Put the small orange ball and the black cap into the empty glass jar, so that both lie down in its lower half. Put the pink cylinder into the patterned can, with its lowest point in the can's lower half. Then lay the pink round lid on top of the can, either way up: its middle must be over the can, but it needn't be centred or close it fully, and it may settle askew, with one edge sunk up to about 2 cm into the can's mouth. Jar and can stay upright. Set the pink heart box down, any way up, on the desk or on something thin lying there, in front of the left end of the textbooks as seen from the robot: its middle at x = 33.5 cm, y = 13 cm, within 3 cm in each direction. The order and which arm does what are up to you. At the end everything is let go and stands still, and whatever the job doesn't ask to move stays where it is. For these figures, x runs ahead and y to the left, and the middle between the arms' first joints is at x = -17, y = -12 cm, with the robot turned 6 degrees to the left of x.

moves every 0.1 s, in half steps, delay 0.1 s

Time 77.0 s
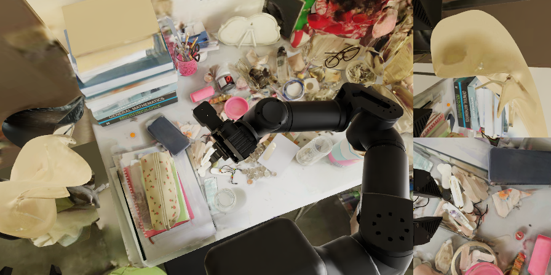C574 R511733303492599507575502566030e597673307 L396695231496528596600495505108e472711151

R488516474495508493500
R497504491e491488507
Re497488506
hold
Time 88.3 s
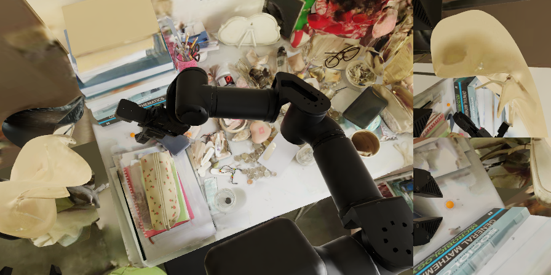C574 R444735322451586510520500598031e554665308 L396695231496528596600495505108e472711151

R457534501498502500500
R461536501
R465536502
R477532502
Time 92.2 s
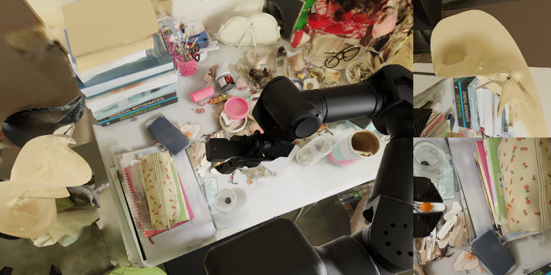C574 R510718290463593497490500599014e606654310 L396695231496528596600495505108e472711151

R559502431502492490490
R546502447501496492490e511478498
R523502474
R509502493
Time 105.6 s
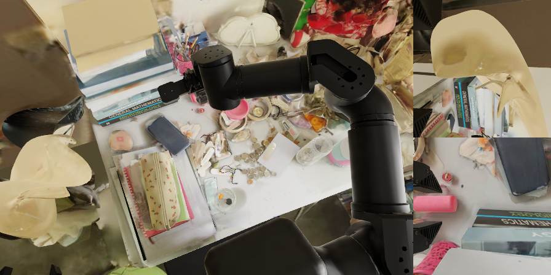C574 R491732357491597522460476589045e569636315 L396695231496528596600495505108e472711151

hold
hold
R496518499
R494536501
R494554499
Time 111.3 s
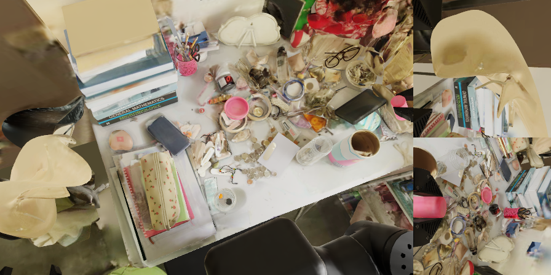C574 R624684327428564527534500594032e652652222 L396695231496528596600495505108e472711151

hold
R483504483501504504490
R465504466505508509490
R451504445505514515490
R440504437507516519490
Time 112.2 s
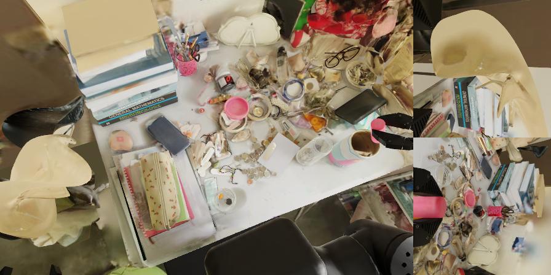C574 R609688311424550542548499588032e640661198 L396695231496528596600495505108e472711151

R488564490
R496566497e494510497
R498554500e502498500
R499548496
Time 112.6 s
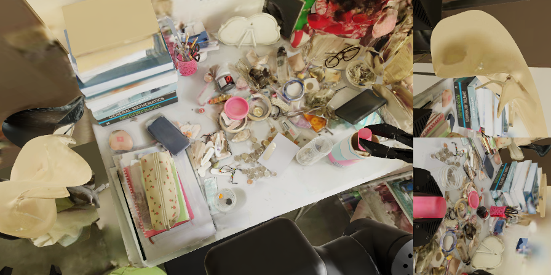C574 R607700310423547544549499587032e636666195 L396695231496528596600495505108e472711151

R498528498
R500516500
R500506502500500498514
R500502502500500500507e504490501
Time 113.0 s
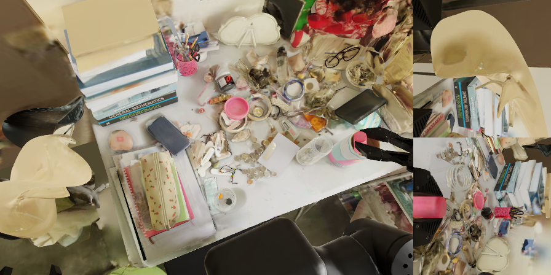C574 R607706309423547543549500587033e636666195 L396695231496528596600495505108e472711151

R500500500500500500505
R500504498
hold
hold
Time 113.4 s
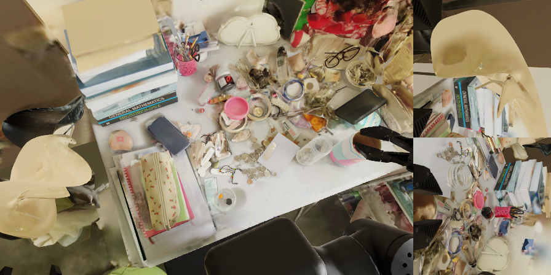C574 R607706309423547543549500587039e636665195 L396695231496528596600495505108e472711151

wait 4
R500480502
R499460504
R496450526500500498540
R490452547500500498540
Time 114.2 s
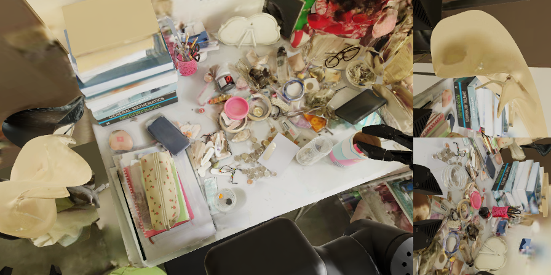C574 R607701311423547544550500587044e638663197 L396695231496528596600495505108e472711151

R466470567497496493540e548472563
R451488581494494489533e556468585
R422510574490490478522
R405522567487490469512
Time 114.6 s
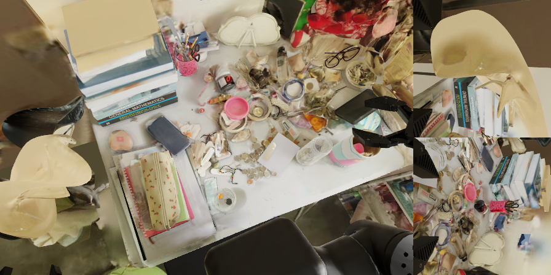C574 R600697325426553541549500587092e647658211 L396695231496528596600495505108e472711151

R384530551482486462500
R377532543481484458500
R373536539483478458500
R376540537487474459500
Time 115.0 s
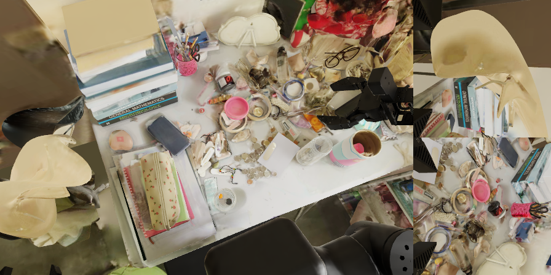C574 R578705336442576528543500590100e653649243 L396695231496528596600495505108e472711151

R380550534492468464500
R381558530496462467500
R391574521499456469500
R392578516501450472500
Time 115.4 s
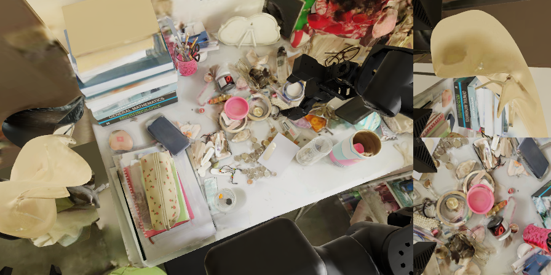C574 R554715344459590513520495598100e641643282 L396695231496528596600495505108e472711151

R401580511501452474500
R403576511500454476500e389526590
R425562509500462480500e405530565
R437550503498472486500
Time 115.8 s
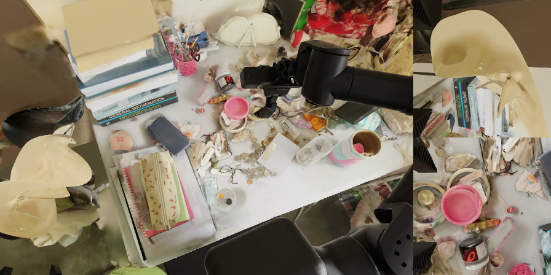C574 R535730347474597503485493599100e621645303 L396695231496528596600495505108e472711151

R469526505499486492500
R490510498
hold
hold
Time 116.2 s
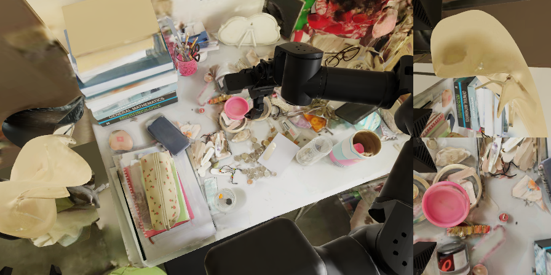C574 R529735348479598500475494597100e612647308 L396695231496528596600495505108e472711151

hold
R494512499
R485526495498502500500
R480538488
R479540490496500501500
R485536491
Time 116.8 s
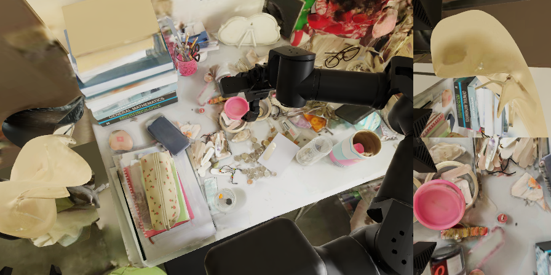C574 R526740347479598500476495597100e610649309 L396695231496528596600495505108e472711151

R491528494
R492518497
R496510499
R498504500498500500470
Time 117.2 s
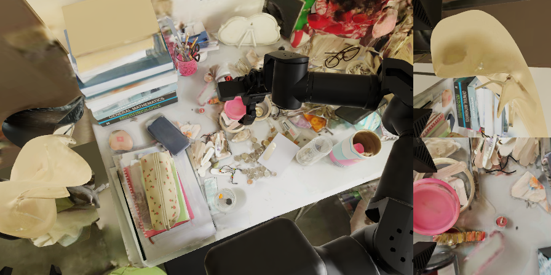C574 R525746346479598499476496597100e608652309 L396695231496528596600495505108e472711151

R498502500500500500470
R498500500500500500475
R500502498500500500486
R500500498500500500486
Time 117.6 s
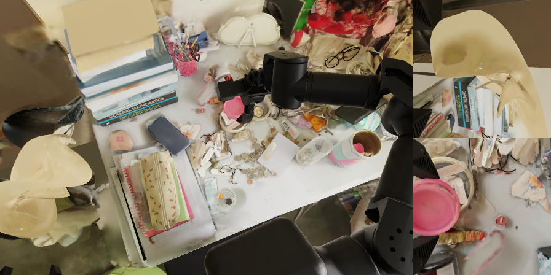C574 R524746346479598499476496597085e608652310 L396695231496528596600495505108e472711151

R500500498500500500486
R505484497
R509466497
R508452499
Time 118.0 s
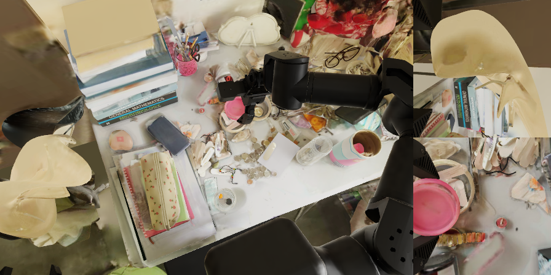C574 R525744345479598498476497597085e608651309 L396695231496528596600495505108e472711151

R508448499
R508452499
R506456499
R502472500
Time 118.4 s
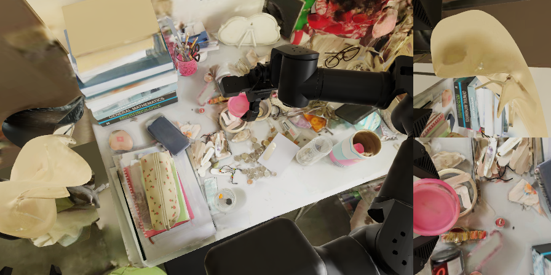C574 R527735345479598498476496597085e611648308 L396695231496528596600495505108e472711151

R500488502e502506498
Re500510498
hold
hold
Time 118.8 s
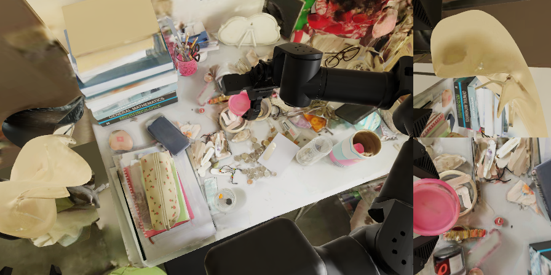C574 R528733345479598499476496597085e613648308 L396695231496528596600495505108e472711151

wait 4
R527482495499512504490
R555466487499522506490
R584446484500534510490
R599434479502540514490
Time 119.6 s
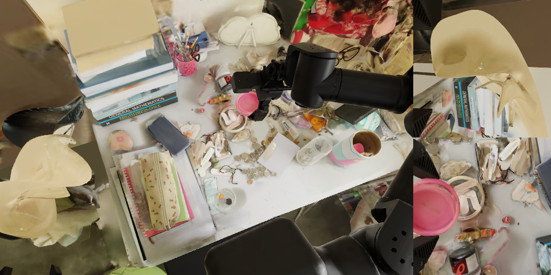C574 R535729343476597500487497599085e621646303 L396695231496528596600495505108e472711151

R613426481502544514490
R615426480502546514490
R615424482503548515490
R619422482503548515490
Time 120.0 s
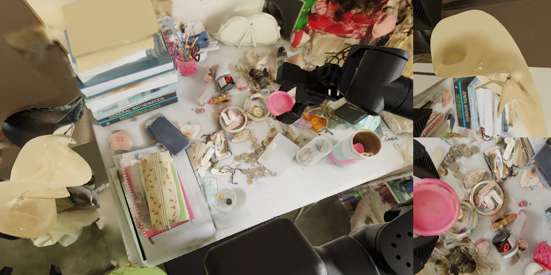C574 R558715337467594509520497598085e640643284 L396695231496528596600495505108e472711151

R618430476502544513490
R619438472501540508490
R615458457498528500490e531466380
R615474445495518493490e519452379
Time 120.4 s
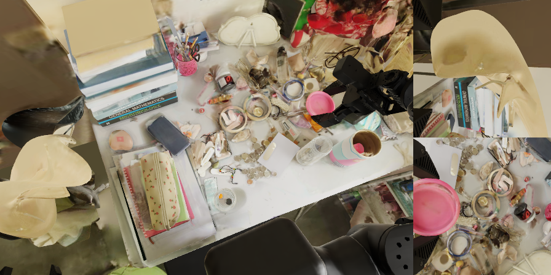C574 R582702331465592519548500588085e652640259 L396695231496528596600495505108e472711151

R616498431489508484490
R610506428489504482490
R586508440491502484490
R567508453492502486490
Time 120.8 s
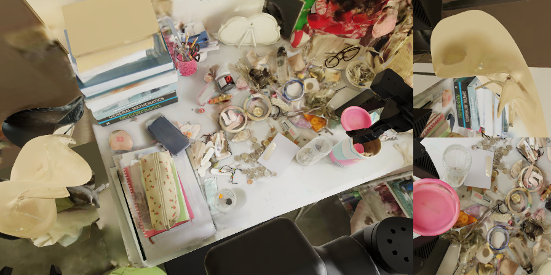C574 R605700318475596515552500585085e654632238 L396695231496528596600495505108e472711151

R533504475495500493490e492472466
R510502492e494484487
hold
hold
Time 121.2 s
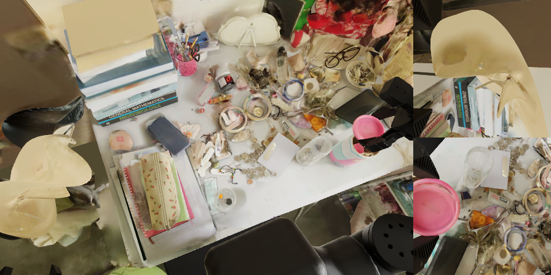C574 R611701313480597512553501585085e653627231 L396695231496528596600495505108e472711151

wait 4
R506508487
R512516476502500500490
R514528468
R512532468
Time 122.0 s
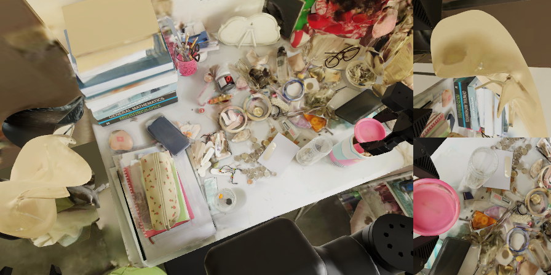C574 R612703311480597513553500585085e652627227 L396695231496528596600495505108e472711151

R506530475
R505528485
R501520494
R499514496
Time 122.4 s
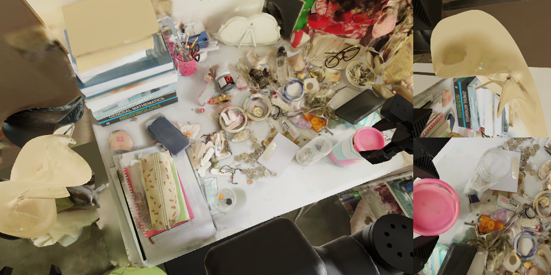C574 R614709307480597513553500585085e651627221 L396695231496528596600495505108e472711151

R498506500502498502516
R498502500502498502516
R500502498500500500513
R498502498498500500506
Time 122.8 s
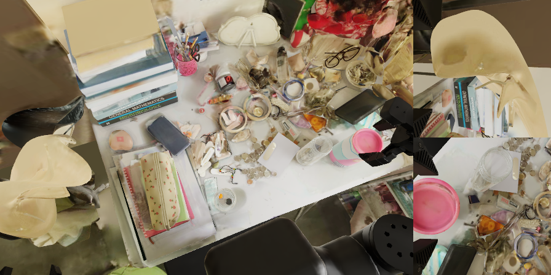C574 R614710307479597514552500585096e651627220 L396695231496528596600495505108e472711151

hold
hold
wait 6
R501478504
R503454507
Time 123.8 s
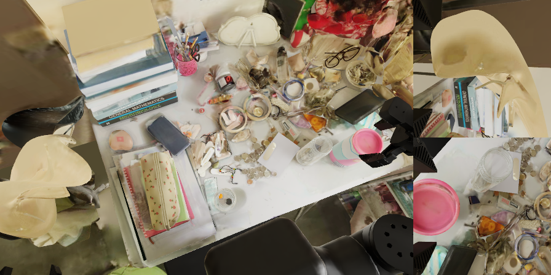C574 R614709306479597512552501585100e651627221 L396695231496528596600495505108e472711151

R510432526
R516424537
R518432546
R520446546
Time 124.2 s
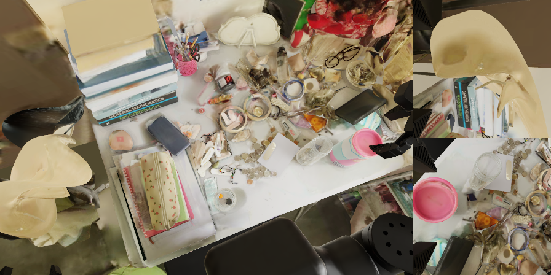C574 R615696311478597512552501585100e651624224 L396695231496528596600495505108e472711151

R511472528
R504492511
hold
hold
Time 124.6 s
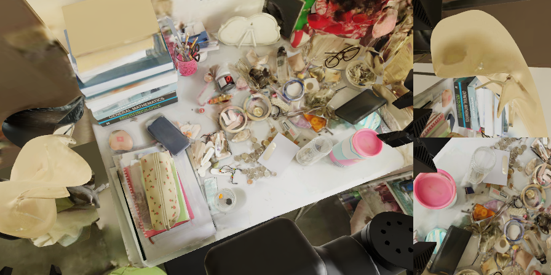C574 R617691316479597513552500585100e651622228 L396695231496528596600495505108e472711151

hold
hold
hold
hold
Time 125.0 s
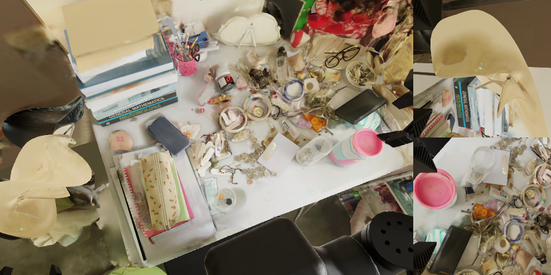C574 R617691316479597513552500585100e651622228 L396695231496528596600495505108e472711151

hold
hold
hold
hold
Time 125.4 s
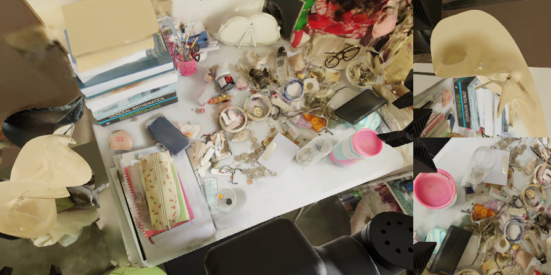C574 R617691316479597513552500585100e651622228 L396695231496528596600495505108e472711151

hold
hold
hold
hold
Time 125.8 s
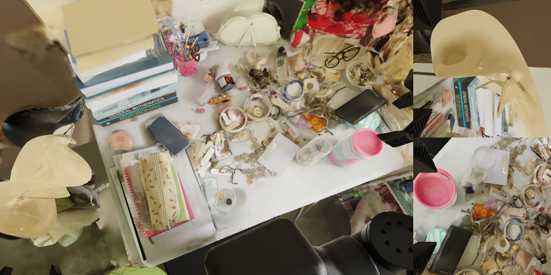C574 R617691316479597513552500585100e651622228 L396695231496528596600495505108e472711151

done
